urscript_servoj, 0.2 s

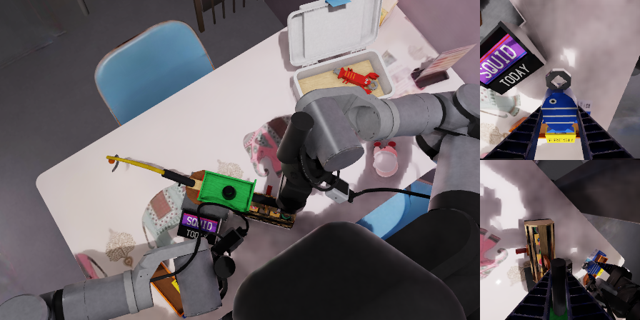R joints -41 -60 30 -136 -89 94 123, 200 -120 207, -23 25 -94, -63 70 34, 19. L joints -72 47 -91 -133 56 80 63, 187 102 78, 2 -2 -100, -99 -14 -2, 46. Camera 174 7 1014, 20 -13 -97, -55 -83 0
servoj([-0.7093, -1.0527, 0.5173, -2.3783, -1.5499, 1.6446, 2.1384]) # right
rq_move(208) # right
servoj([-1.2568, 0.8180, -1.5834, -2.3252, 0.9739, 1.3911, 1.0986]) # left
rq_move(142) # left

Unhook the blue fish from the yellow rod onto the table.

rq_move(243) # right
servoj([-1.2898, 0.4205, -1.6229, -2.0623, 1.0653, 1.5782, 1.0725]) # left
rq_move(177) # left
